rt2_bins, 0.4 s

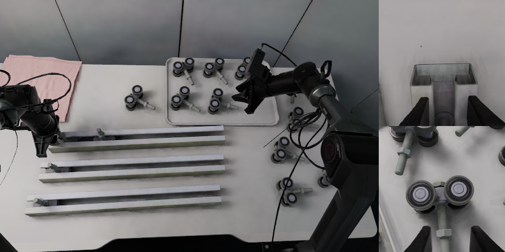R 479 -209 107, 27 56 -78, 90 -43 0, 29. L 354 335 54, 0 0 -100, 100 5 0, 30. Camera 28 22 843, 42 -9 -90, -3 -100 9

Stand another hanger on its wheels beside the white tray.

0 129 122 124 127 128 131 177 128 128 128 129 128 129 178
